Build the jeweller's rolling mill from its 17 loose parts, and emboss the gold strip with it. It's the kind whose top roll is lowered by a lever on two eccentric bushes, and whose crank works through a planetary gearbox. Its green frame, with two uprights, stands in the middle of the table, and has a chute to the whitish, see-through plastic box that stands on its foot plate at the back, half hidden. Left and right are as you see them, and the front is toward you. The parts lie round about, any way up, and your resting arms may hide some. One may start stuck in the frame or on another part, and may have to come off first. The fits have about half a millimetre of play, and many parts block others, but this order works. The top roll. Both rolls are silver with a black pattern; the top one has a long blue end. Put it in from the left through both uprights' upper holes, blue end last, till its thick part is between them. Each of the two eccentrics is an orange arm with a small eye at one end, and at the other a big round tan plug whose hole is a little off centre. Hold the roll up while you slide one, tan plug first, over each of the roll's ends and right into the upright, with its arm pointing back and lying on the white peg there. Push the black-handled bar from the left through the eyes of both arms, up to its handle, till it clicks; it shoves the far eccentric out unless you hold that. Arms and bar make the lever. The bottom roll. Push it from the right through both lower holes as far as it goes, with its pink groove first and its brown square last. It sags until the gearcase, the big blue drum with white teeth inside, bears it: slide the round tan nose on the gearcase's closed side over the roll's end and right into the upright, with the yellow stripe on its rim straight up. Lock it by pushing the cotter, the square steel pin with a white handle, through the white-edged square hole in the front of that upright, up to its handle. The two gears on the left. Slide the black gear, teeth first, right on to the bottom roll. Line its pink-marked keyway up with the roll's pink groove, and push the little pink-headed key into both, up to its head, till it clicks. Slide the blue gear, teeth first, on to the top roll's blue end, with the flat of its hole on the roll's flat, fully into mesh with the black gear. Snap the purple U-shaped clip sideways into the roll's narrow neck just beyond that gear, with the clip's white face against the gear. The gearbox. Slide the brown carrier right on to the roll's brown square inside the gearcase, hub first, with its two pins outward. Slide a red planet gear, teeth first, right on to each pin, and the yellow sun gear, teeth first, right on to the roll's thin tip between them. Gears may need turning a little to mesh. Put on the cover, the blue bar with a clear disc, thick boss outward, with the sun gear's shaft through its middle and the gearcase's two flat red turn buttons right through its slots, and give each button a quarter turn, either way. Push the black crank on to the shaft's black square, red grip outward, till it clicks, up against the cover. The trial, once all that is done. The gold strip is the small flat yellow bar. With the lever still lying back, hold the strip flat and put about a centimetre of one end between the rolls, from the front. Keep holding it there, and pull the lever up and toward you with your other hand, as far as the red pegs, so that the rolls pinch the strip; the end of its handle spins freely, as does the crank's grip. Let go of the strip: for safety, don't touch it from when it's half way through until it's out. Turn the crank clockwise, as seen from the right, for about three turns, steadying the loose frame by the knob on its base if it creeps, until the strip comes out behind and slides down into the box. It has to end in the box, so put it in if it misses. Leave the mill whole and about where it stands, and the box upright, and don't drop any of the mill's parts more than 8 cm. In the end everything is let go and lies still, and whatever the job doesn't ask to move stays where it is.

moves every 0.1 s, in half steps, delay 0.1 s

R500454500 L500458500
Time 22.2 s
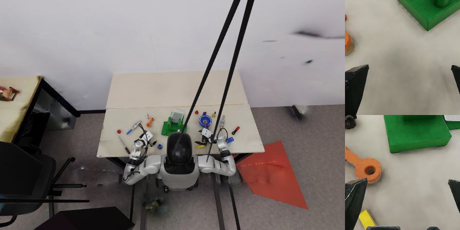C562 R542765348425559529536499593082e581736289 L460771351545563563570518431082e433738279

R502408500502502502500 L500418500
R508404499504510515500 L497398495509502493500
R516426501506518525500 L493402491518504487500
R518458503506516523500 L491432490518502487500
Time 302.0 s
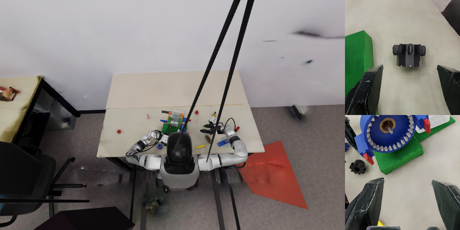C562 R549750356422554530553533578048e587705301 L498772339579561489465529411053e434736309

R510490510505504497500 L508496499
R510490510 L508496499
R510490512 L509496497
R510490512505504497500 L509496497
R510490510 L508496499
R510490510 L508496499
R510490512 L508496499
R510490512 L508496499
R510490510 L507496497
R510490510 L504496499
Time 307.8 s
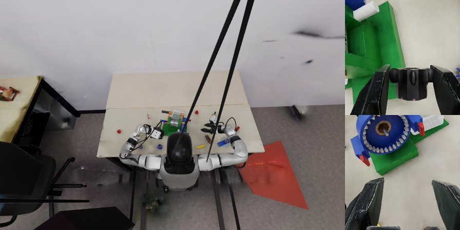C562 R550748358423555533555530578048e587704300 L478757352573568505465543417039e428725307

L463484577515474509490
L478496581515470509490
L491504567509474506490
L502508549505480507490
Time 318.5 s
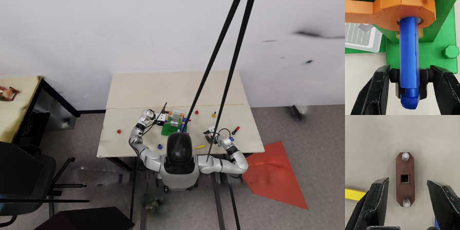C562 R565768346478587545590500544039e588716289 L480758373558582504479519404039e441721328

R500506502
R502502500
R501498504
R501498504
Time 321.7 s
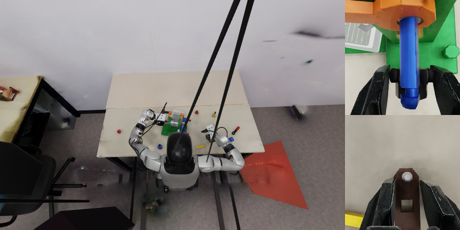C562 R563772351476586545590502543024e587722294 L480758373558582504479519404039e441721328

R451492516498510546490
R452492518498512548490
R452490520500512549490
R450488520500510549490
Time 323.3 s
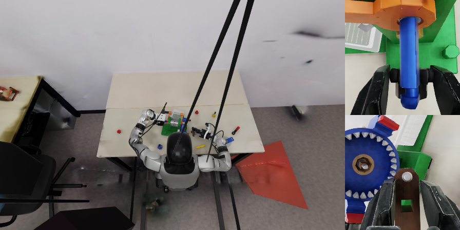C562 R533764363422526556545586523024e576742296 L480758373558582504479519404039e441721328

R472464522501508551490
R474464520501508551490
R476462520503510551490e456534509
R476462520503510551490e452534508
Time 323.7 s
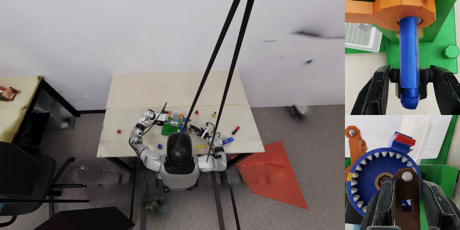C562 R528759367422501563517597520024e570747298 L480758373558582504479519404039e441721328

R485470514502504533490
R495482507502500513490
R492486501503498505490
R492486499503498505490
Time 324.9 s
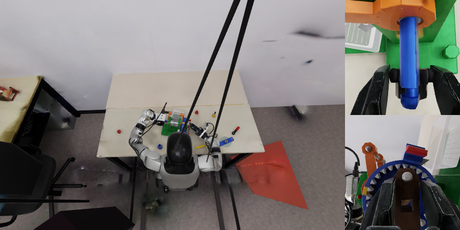C562 R527757369425490565505598520024e566750298 L480758373558582504479519404039e441721328

R488488498
R488488498
R488488498
R488488498
R490490498
R492492499
R494494499
R494494499
R494494499
R494494499
R494494499
R494494499
R496496499
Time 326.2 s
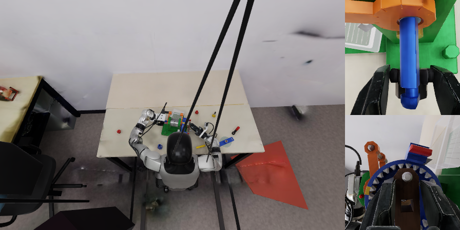C562 R526756369424489564504598521024e566750298 L480758373558582504479519404039e441721328

R496498499
hold
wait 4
R492498501
R487498502
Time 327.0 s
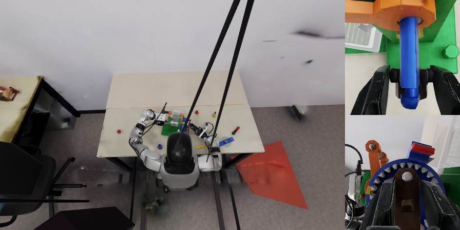C562 R525755368424488564503598521024e565750298 L480758373558582504479519404039e441721328

R487500502
R489502502e482510501
R487502504e477512502
R489502504
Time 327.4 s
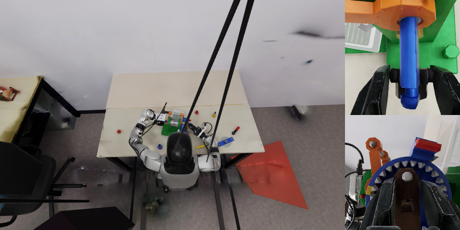C562 R523755369424487564502598521024e564751299 L480758373558582504479519404039e441721328

R491502505
R487502504
R487502504
R487502504
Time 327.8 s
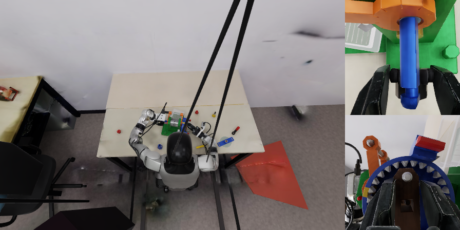C562 R521755369424488564502598521024e561752299 L480758373558582504479519404039e441721328

R486502502
R483502503
R486502502
R500500500
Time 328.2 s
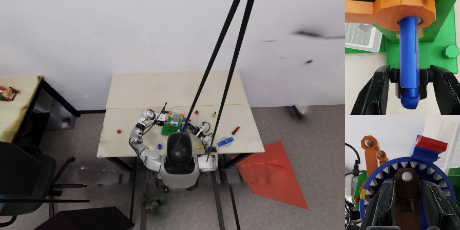C562 R520755370424489565503598521024e560753299 L480758373558582504479519404039e441721328

R500500500
R504500499
hold
hold
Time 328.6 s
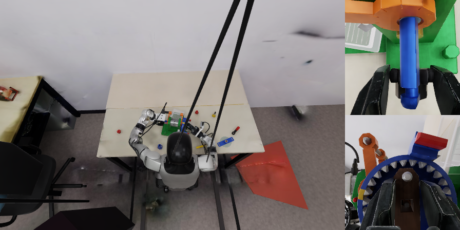C562 R519756370424489564503598521024e560753299 L480758373558582504479519404039e441721328

R500500500506502499490
R498500500513502498490
R498500502511502498490
R498502502506502499490
R498502502500500500490
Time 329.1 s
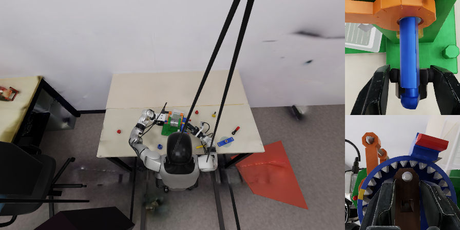C562 R519755370424486564504596526024e560753299 L480758373558582504479519404039e441721328

R498502502494500501490
R498502502487500502490
R498500500483500503490
R498500498485500504490
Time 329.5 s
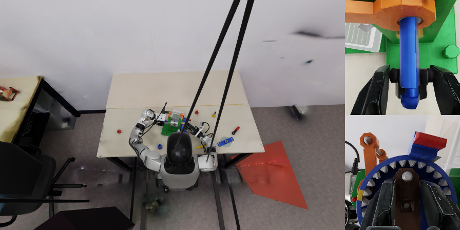C562 R519756370424488564504597522024e560753299 L480758373558582504479519404039e441721328

R500500498487500504490
R500500498493500503490
R500500498
R500500498506500501490e488506500
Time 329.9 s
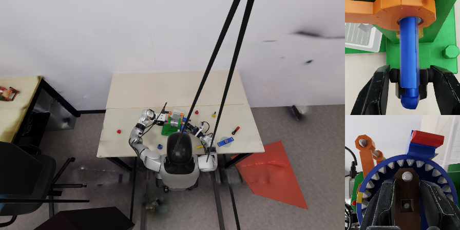C562 R518756370424492565503599516024e559753299 L480758373558582504479519404039e441721328

R500498498512500500490e488506500
R500498500511500498490
R500500500507500497490
hold
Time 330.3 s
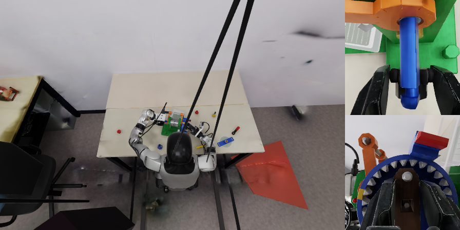C562 R519756370424489564503598521024e558753299 L480758373558582504479519404039e441721328

hold
hold
hold
R498500500
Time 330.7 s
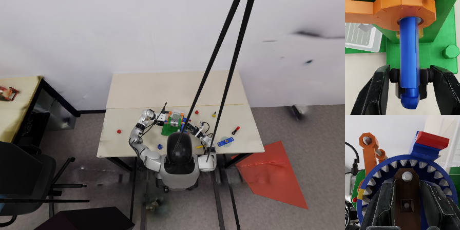C562 R519756370424488564503598522024e558754299 L480758373558582504479519404039e441721328

R491500503
R487500504
R483500503
R483500505498500498490
R481500503
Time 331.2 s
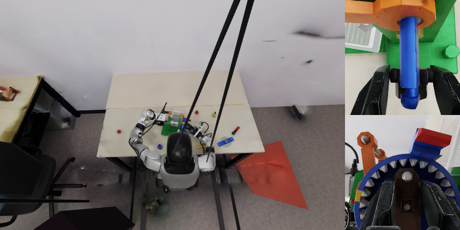C562 R517756370425488565503598521024e557754299 L480758373558582504479519404039e441721328

R481498503
R487498502
R492500501
R494500499
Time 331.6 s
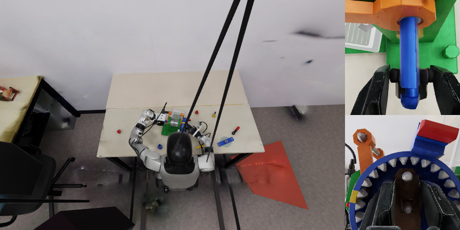C562 R515756371425489565503598521024e556754300 L480758373558582504479519404039e441721328

R494500499
R494498499
R494500499
R494500499
R494500499
R494500499
R494498499
R496498499
R496500499
R496500499495498503490
R498502500489500504490
R498502500485500506490
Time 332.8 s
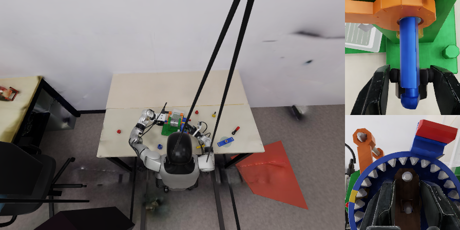C562 R515756371425490565503598519024e555754300 L480758373558582504479519404039e441721328

R500502502483500503490
R500504500483500503490
R500504500483500503490
R498502500483500505490
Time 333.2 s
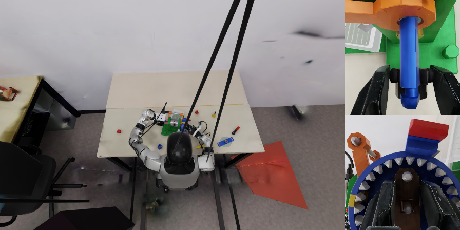C562 R515756371425495566502599510024e554755299 L480758373558582504479519404039e441721328

R498504500483500505490e477506504
R498502500483500505490e475506506
R502504500483500503490
R498502500484498501490
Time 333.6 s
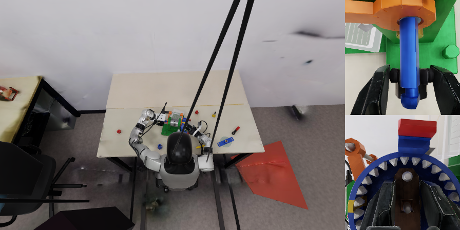C562 R515756371426499567499600501024e552755300 L480758373558582504479519404039e441721328

R498502500483498503490
R498502500483498503490e474504510
R498502500485498506490e470504511
R500502500489500504490
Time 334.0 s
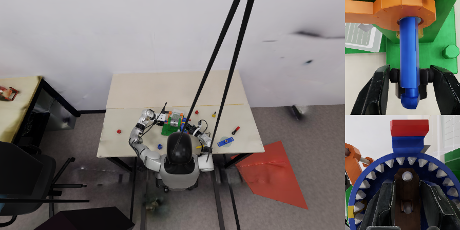C562 R515757371426504567498600491024e550756300 L480758373558582504479519404039e441721328

hold
hold
hold
hold
